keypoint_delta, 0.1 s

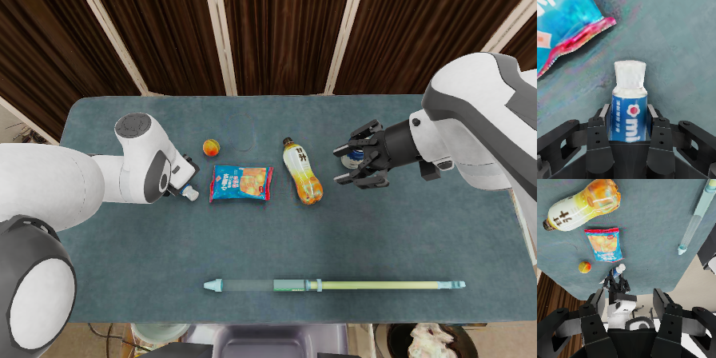R 146 566 261, -71 71 0, -7 -7 -99, 54. L -269 833 323, 0 100 0, -60 0 -80, 38. Camera 859, -1 93 38, 100 1 0

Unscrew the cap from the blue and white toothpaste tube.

R500500500500500500500499500 L512452496543501525495500465
